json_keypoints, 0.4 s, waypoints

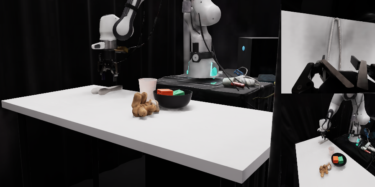R 400 -322 70, 1 1 -100, -13 99 0, 74. Camera 1541 943 325, -73 -66 -19, -67 74 -1
{"arm": {"points": [398.4, -323.1, 189.6, 405.6, -368.7, 69.4, 393.5, -276.0, 69.8]}}

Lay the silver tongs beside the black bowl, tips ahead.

{"arm": {"points": [402.1, -327.4, 136.6, 408.2, -373.5, 16.5, 394.7, -281.1, 16.7]}}
